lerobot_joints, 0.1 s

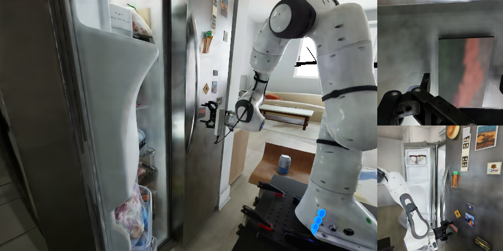R joints 7 18 -36 -141 152 108 -70, 614 -224 1002, 100 -2 0, 0 -4 100, 88. Camera 79 651 1241, 55 -78 -30, -81 -59 3
{"j1.pos": 6.8, "j2.pos": 17.6, "j3.pos": -36.0, "j4.pos": -140.9, "j5.pos": 152.4, "j6.pos": 107.8, "j7.pos": -69.8, "grip.pos": 100}

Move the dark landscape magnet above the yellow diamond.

{"j1.pos": 6.8, "j2.pos": 17.5, "j3.pos": -36.0, "j4.pos": -141.0, "j5.pos": 152.4, "j6.pos": 107.8, "j7.pos": -69.8, "grip.pos": 95}
